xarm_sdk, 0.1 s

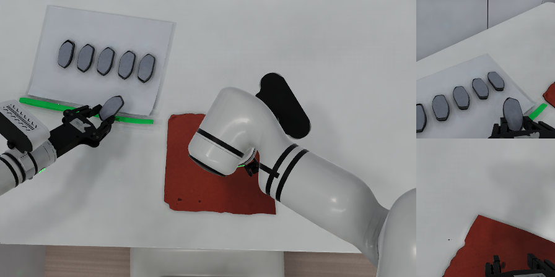R 323 -150 85, 0 -1 -100, -86 -52 0, 45. L 392 140 67, 53 -41 -74, -61 -79 0, 29. Camera 282 -191 843, 9 14 -99, 3 -99 -14
right.set_servo_cartesian([322.5, -150.3, 84.7, 179.8, -0.6, -58.8])
right.set_gripper_position(616)
left.set_servo_cartesian([392.2, 139.9, 67.2, 179.7, -42.3, -37.2])
left.set_gripper_position(401)

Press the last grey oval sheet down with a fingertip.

right.set_servo_cartesian([322.2, -151.3, 87.7, 180.1, -0.1, -58.7])
right.set_gripper_position(632)
left.set_servo_cartesian([414.4, 164.0, 71.1, 180.0, -42.7, -34.4])
left.set_gripper_position(255)
